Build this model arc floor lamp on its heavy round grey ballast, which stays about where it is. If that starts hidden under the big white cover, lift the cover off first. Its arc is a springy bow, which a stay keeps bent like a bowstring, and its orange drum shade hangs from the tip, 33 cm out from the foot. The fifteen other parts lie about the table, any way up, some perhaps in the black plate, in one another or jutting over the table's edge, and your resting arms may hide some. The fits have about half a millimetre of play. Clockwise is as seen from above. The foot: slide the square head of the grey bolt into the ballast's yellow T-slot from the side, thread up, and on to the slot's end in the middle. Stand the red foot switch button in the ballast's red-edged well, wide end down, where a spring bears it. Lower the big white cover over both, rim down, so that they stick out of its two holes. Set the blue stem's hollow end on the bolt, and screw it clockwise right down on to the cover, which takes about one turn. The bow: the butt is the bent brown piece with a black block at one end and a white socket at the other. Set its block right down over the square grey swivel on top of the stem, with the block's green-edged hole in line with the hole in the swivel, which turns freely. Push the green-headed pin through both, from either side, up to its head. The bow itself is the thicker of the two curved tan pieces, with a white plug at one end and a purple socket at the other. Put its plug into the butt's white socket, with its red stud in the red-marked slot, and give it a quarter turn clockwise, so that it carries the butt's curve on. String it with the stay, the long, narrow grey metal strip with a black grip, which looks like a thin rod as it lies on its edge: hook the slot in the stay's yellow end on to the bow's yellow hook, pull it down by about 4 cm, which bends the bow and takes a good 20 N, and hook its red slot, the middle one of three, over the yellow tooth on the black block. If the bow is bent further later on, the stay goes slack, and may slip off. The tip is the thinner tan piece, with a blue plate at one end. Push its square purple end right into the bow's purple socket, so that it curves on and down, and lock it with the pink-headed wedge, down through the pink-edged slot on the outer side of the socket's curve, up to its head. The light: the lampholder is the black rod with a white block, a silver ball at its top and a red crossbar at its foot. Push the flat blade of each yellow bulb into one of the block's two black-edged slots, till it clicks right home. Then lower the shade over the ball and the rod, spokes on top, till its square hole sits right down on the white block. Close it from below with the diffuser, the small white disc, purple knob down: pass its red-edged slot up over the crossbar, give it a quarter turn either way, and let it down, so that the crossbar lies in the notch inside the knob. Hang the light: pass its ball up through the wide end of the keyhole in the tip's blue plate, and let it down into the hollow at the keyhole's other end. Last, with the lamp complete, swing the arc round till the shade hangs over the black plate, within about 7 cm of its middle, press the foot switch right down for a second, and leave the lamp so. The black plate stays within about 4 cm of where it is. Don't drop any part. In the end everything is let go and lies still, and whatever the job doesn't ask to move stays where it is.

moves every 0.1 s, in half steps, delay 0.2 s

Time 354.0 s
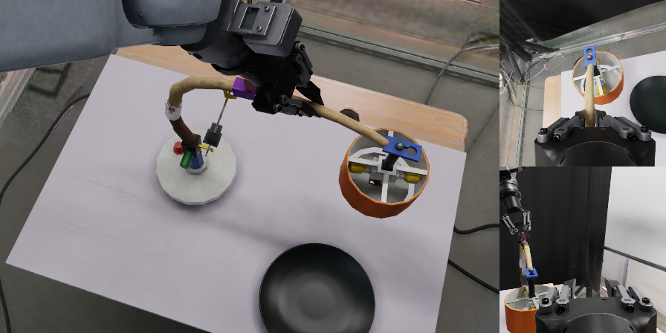C567 R598653327430512570570494571045e619649191 L524656332556583501461527412015e414550288

L482500459500522498490e474512496
L482500459500524498490
L478502460500524500490
L476502463500522500490
L474500463500522500490
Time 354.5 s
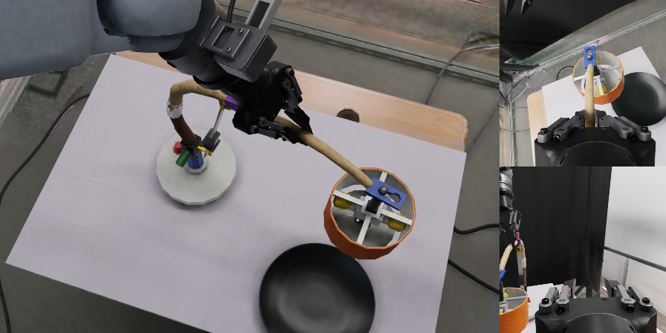C567 R598653327430512570570494571045e619649191 L519655321555583489443527422015e409551287

L472502464500524500490
L472502464500524500490
L471500466500522500490
L470500468500522500490
L483500482500514500490
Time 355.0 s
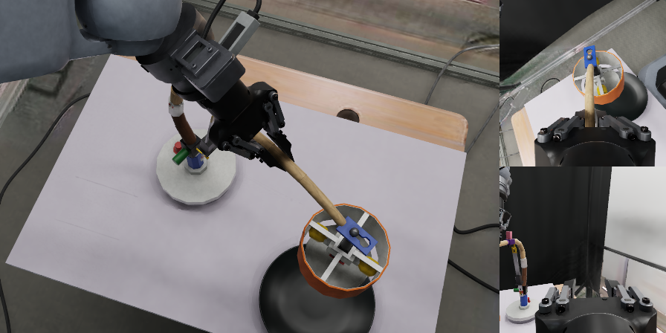C567 R598653327430512570570494571045e619649191 L511656312551583478428527436015e405552285

L496500493
hold
hold
hold
hold
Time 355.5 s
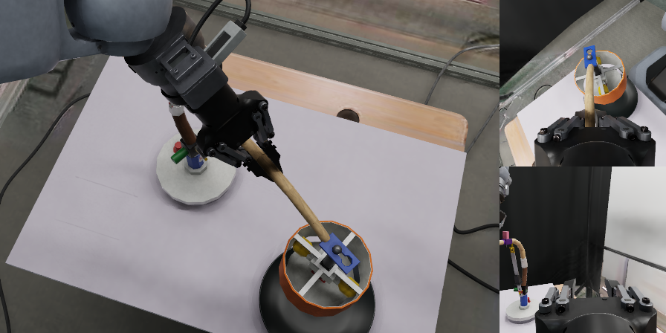C567 R598653327430512570570494571045e619649191 L509656310550583475425527440015e404553285

hold
hold
hold
hold
hold
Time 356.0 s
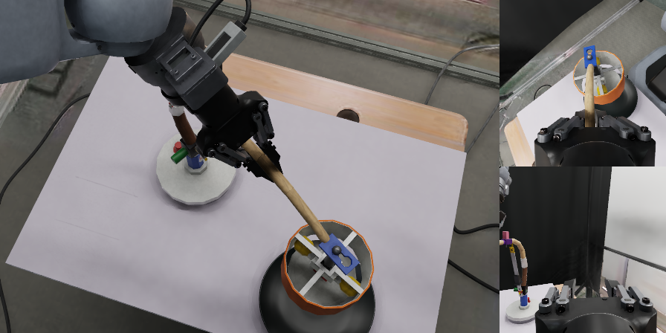C567 R598653327430512570570494571045e619649191 L509656310550583475424527440015e404553285

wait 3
L500500500500500500531
L500502500500500500531
L500500502500500500526
L499500504500500500509
L492488508
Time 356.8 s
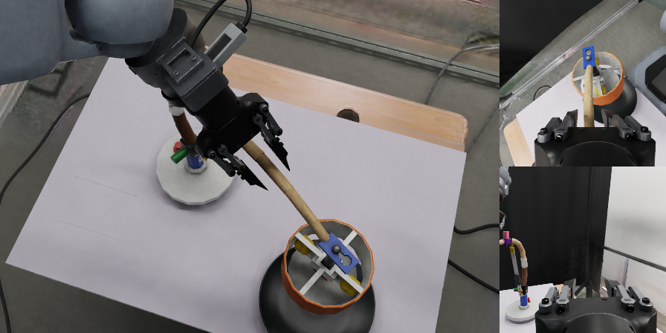C567 R598653327430512570570494571045e619649191 L509656309550583474424527441043e403552284

L484476512
L475452523
L465440527
L439452527505492503460
L417470523508488508460
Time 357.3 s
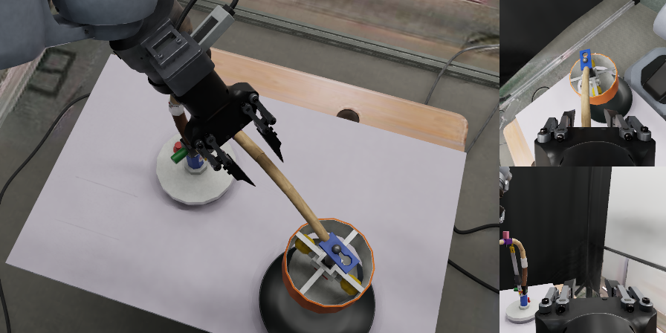C567 R598653327430512570570494571045e619649191 L504648311549583473423526442045e399553281

L412528511506488507467
L421576505505488503486
L426610508498490499500
L435614520495492495500
L435616537493492496500
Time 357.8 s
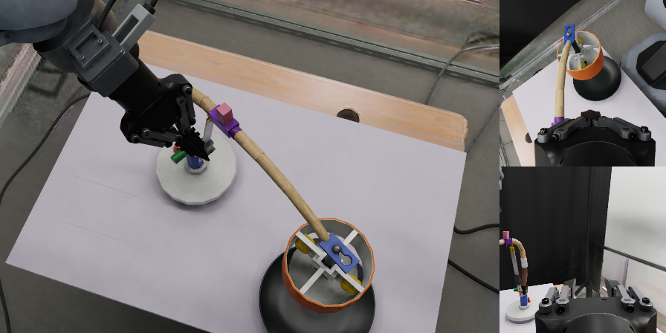C567 R598653327430512570570494571045e619649191 L484657315548586482427528437000e386559274

L433614547495492497500e482564527
L429608563498488500500e494556532
L430602569497488505500
L430600577500488508500
L434600582503488512500e528536549
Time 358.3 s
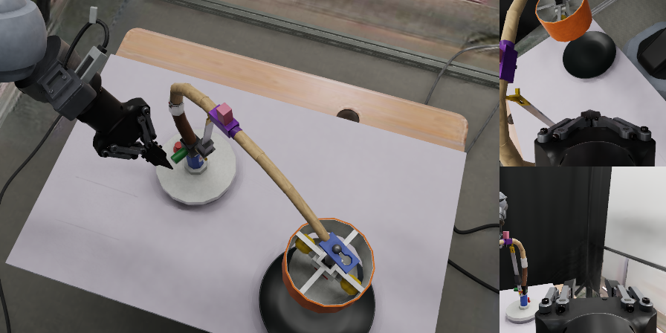C567 R598653327430512570570494571045e619649191 L469684327551584482432527432000e384573281

L447600587503490512500
L462602590505492511500
L486606586504498507500
L507610577502502501500
L522596563501504498500e562588559
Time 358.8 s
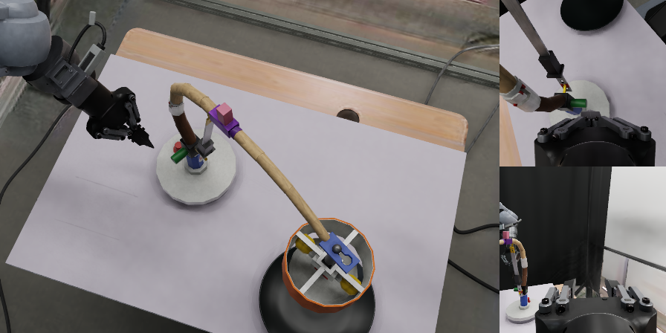C567 R598653327430512570570494571045e619649191 L459709347545588487434524429000e395583295

L524582548499506496500e549590541
L521556536501504496500
L515538527501502498500
L502518516
L498508509e498512500
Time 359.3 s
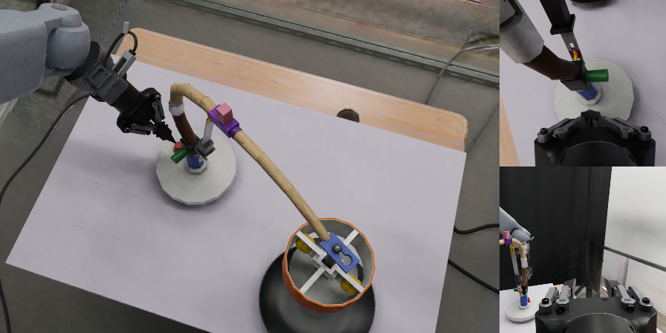C567 R598653327430512570570494571045e619649191 L466727357548586484431526432000e407599306

L498500507
L496500507
L493502506
L493502506
L495502503
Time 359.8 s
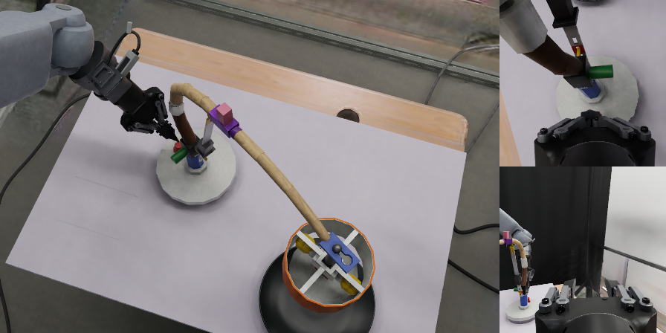C567 R598653327430512570570494571045e619649191 L466728358548586485431526432000e409602307

L495502503
L495502503
L495502503
L495502503
L497502503
L497500503
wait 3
L498514500
L498526500
L501524498
L503518497
L504514499e491522496
L503512497e488522495
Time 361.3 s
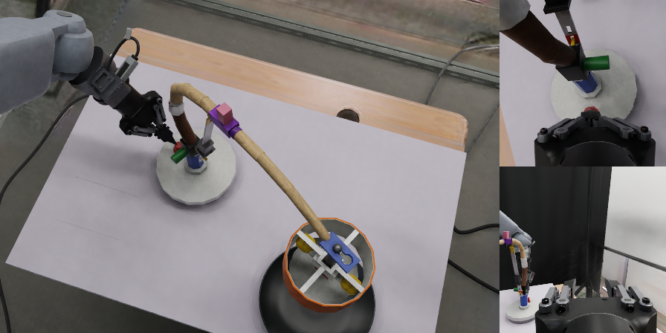C567 R598653327430512570570494571045e619649191 L465732358548587485432526432000e409604307

L502510500
L497512497
L497514495
L496516493
L494514493
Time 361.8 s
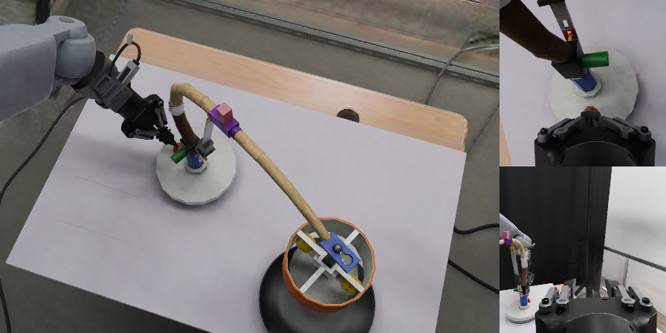C567 R598653327430512570570494571045e619649191 L465734358549586485432527432000e408607306

L494512493
L494512493
L494512493
L494512493
L494512493
L494512493
L494512493
L494512493
L494512493
L494512493
L494512493
L494512493
L494512493
L494512493
L494512493
L494512493
L494512493
L494512493
L494512493
L494512493
L494512493
L494512493
L497500497
L500488498
L500478500499498502540
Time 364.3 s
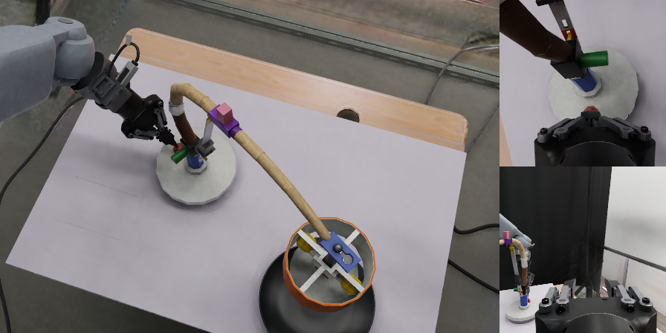C567 R598653327430512570570494571045e619649191 L465734358549586485432527432000e408607306

L500470502500500500540
L485448506500500500540
L472426511500500500533
L465416517501500498520e452474473
L466418514500500498510e452480471
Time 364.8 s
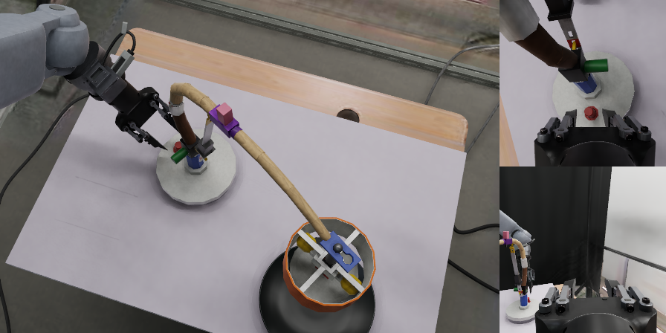C567 R598653327430512570570494571045e619649191 L461724359547587485432526432049e404602304

L484448510
L504478507
L506498499
L505500497
L503500497
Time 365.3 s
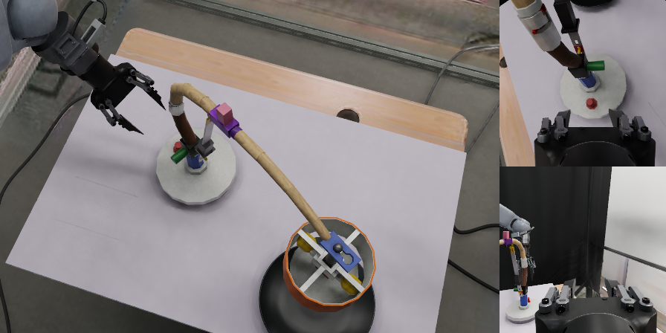C567 R598653327430512570570494571045e619649191 L457714361548587485432526431059e398599300

L504498499
hold
hold
hold
hold
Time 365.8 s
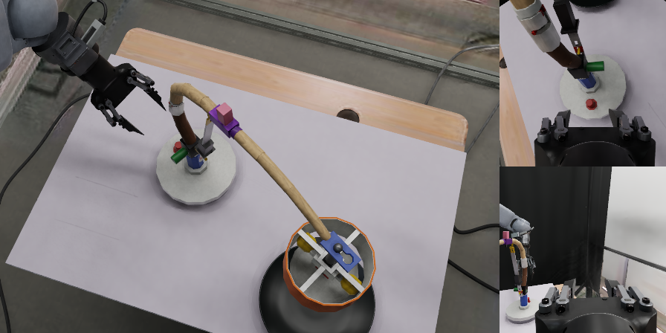C567 R598653327430512570570494571045e619649191 L457714361548587485432526431059e398599300

hold
hold
hold
hold
hold
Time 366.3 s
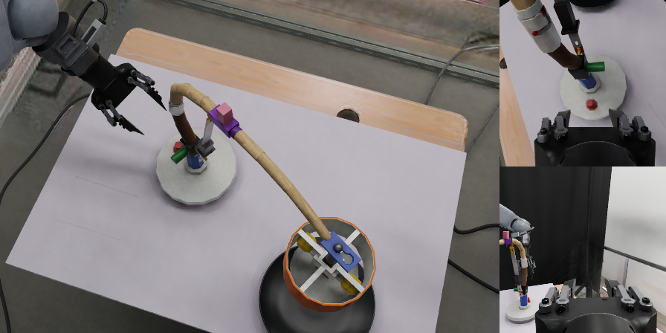C567 R598653327430512570570494571045e619649191 L457714361548586485432526432059e398599301

hold
hold
hold
hold
hold
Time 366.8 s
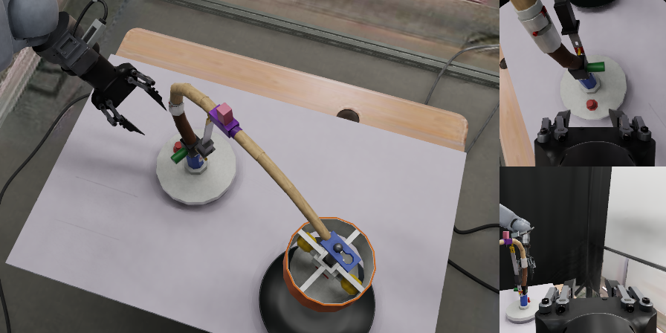C567 R598653327430512570570494571045e619649191 L457714361548586485432526432059e398599301

done
